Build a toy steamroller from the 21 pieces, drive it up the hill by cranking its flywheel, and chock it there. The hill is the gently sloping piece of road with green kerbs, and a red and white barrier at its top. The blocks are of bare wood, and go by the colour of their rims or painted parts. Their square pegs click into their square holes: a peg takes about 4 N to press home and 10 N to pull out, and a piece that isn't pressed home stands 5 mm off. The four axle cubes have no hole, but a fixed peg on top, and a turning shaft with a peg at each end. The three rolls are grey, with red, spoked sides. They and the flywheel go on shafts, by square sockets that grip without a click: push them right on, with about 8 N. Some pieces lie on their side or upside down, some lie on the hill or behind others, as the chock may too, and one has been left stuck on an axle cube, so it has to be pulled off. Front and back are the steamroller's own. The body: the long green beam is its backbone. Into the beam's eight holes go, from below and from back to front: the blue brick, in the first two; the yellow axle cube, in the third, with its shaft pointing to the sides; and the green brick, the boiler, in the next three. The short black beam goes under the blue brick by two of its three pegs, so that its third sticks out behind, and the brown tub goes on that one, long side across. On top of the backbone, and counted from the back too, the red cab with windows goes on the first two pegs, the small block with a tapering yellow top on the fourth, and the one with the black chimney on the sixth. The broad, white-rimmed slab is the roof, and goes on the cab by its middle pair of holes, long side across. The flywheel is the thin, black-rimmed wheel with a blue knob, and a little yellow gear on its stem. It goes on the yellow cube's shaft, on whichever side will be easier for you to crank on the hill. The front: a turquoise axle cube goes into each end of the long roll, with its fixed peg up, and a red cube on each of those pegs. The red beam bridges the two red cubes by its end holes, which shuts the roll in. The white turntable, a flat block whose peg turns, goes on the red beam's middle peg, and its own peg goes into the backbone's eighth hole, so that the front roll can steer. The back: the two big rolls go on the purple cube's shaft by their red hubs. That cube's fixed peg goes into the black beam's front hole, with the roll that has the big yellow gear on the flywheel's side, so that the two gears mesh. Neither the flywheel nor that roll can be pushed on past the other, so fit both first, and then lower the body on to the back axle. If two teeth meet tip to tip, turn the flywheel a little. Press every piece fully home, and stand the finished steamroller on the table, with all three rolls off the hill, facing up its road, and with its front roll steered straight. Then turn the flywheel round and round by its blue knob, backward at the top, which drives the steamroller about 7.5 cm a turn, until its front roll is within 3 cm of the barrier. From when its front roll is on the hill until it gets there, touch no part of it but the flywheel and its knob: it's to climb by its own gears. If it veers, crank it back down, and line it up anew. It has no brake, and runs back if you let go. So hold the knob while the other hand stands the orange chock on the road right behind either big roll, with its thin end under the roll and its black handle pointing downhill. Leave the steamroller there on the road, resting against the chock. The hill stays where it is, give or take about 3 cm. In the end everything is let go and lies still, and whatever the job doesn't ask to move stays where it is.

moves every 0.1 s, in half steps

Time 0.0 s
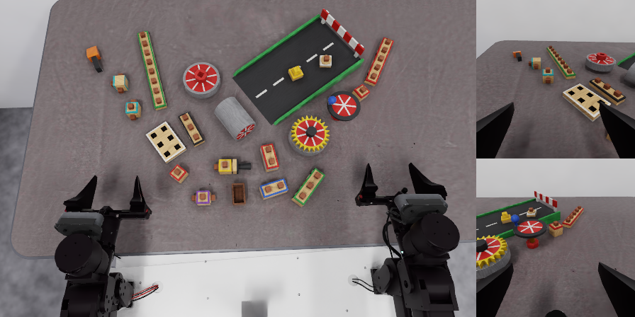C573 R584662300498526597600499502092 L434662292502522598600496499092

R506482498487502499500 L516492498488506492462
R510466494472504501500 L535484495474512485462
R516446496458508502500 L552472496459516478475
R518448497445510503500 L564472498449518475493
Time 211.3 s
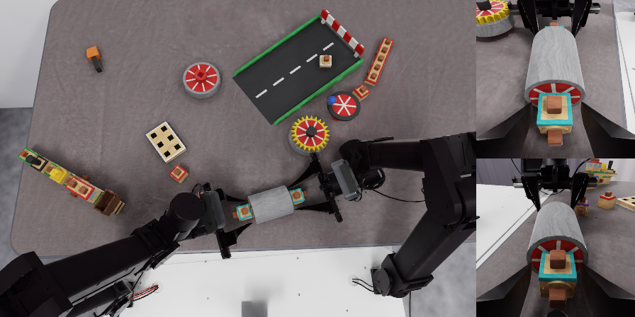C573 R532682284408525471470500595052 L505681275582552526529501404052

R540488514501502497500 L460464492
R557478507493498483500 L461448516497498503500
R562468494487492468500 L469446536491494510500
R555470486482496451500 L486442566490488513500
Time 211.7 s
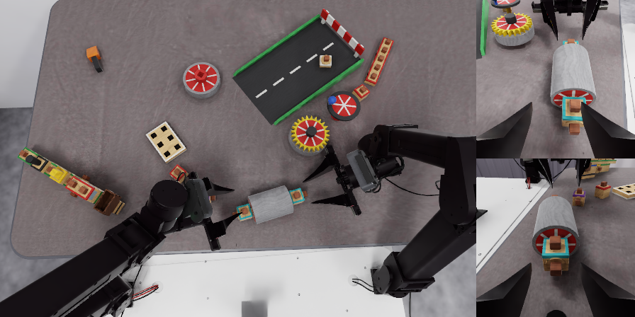C573 R541678287411534471470505595052 L499671280580552529534501406052

R546478479477502438500 L496448581486484514500
R539488489478516431500 L499454593487482516500
R538492498483528431500 L497458598487480516500
R539490510490542437500 L494462602487478516500
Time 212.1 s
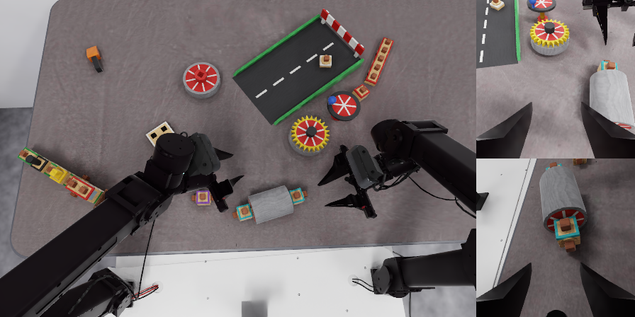C573 R550674284431568474487524596052 L499660300570563535547497412052

R538488519496550441500 L492466603487478516500
R535482527504556451500 L486472603487478516500
R532476532509560458500 L482476604485476517500
R532470537512564467500 L476484605485476517500
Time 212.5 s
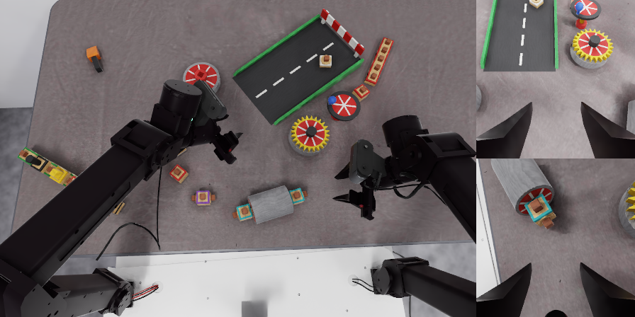C573 R557670288451587496527519594052 L497653322558572540560496420052

R531464539517566474500 L471490605485476517500
R528458538521566483500 L463498601483476518500
R527454541525568488500 L458502599483476518500
R527448539526568496500 L450512594483476518500
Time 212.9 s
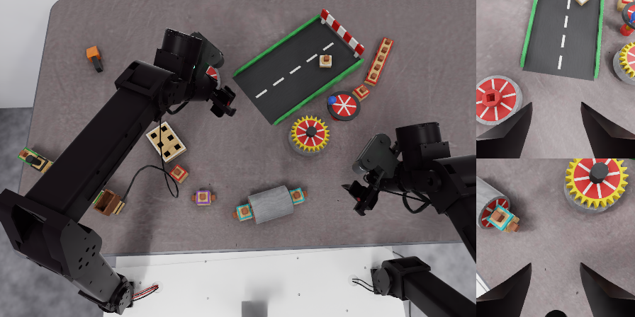C573 R562663293466591524564503577052 L491652343543580541572497431052

R527444539529566501500 L442518591482474518500
R525438535532564509500 L434530581480474519500
R526434533533564512500 L428538572480474519500
R525436529533558517500 L436556554483480516500
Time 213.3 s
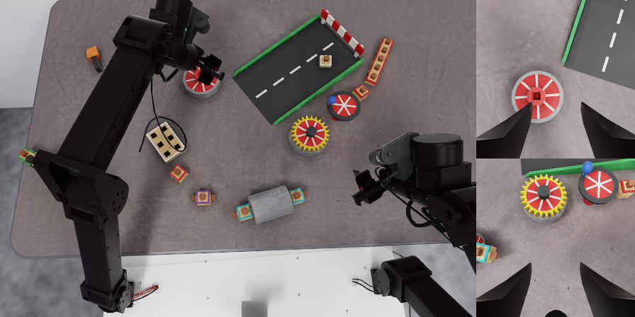C573 R567653297478584550589496546052 L478656359527588539583499444052

R521438526532552520500 L447568541486484512500
R515448522526538517500 L474566526490490506500
R512456519523530514500 L496558512494496502500
R506470515516518508500 L507532506
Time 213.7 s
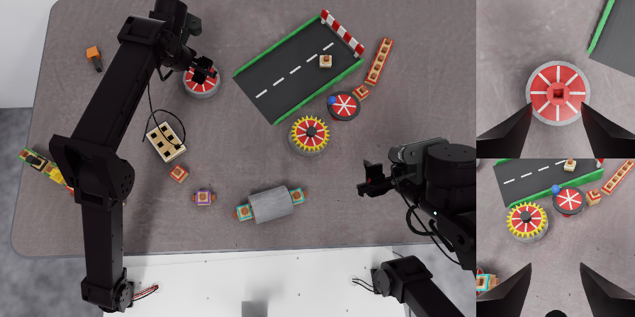C573 R570646298484575564597500524052 L473667363521591535586500450052

R503480514510508504500 L507514506
R501484513507502501500 L504506505
R499484513509500501500 L503506503
R498484512509500501500 L503506503
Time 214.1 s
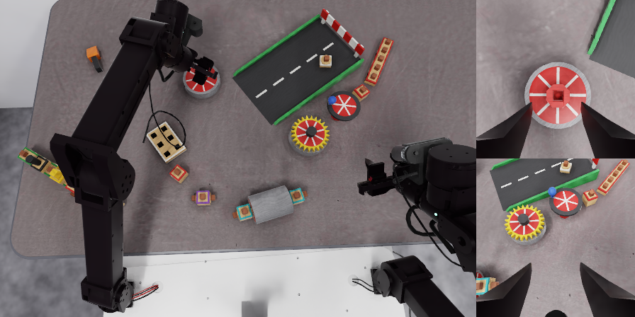C573 R571645299485574565597501522052 L473668364521591535586500450052

R498486512509500501500 L503506501
R497488510506500500500 L503504501
R499492507
R500496504
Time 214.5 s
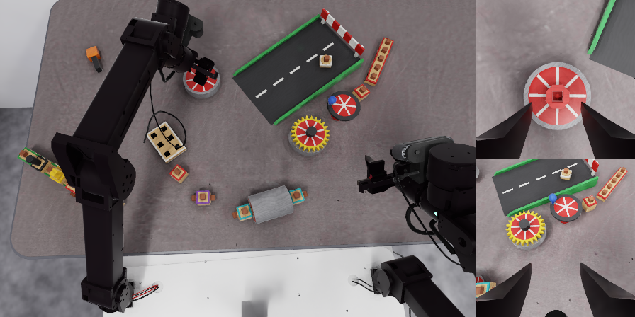C573 R570644300484573567597500523052 L473668364521591535586500449052

hold
hold
hold
L504516505
L507530506500502500500
